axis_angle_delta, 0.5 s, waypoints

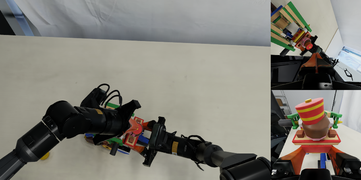R 250 -29 137, 27 90 -34, 96 -29 -1, 67. L 232 -24 298, 24 -60 -76, 43 -64 64, 0. Camera -17 -42 989, 46 2 -89, 4 -100 0

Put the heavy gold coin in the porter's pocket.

right position: 0.0 0.1 0.1; rotation: 1.00 0.00 0.02 0.8; gripper: 8.8
left position: -0.2 0.5 0.2; rotation: 0.62 0.78 -0.11 1.0
